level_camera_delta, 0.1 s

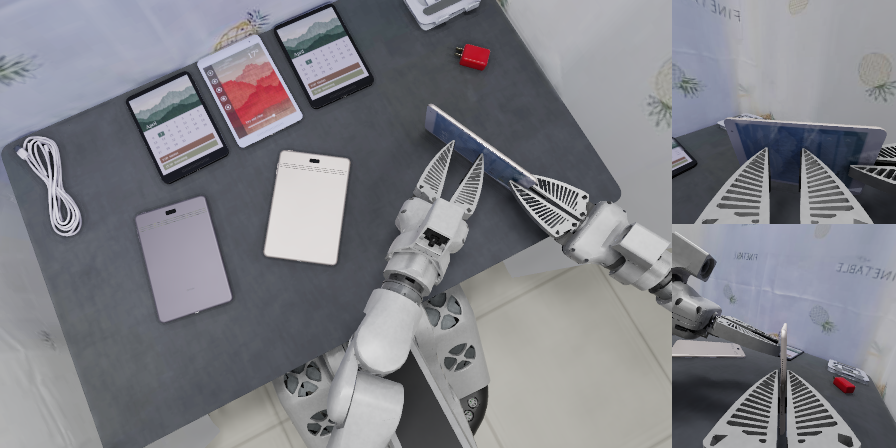R 296 682 205, -78 10 62, 59 -21 78, 8. L 203 665 244, 45 24 86, 89 0 -46, 39. Base. Camera 774, 0 98 20, 100 0 0

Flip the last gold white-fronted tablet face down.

R494497509510500487492 L492501508503500499501 B500500500
